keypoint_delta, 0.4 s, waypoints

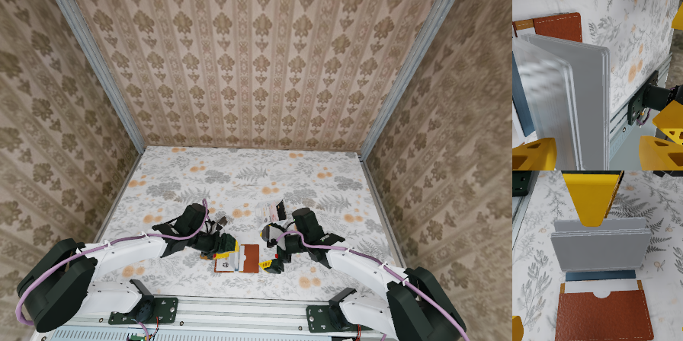R 32 737 287, -86 51 5, 5 -1 100, 92. L -73 750 285, 82 58 -7, 58 -82 -2, 48. Camera 837, 1 76 65, 100 -1 0

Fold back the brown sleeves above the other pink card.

R500500500500500495500500504 L505499504503499508496506506
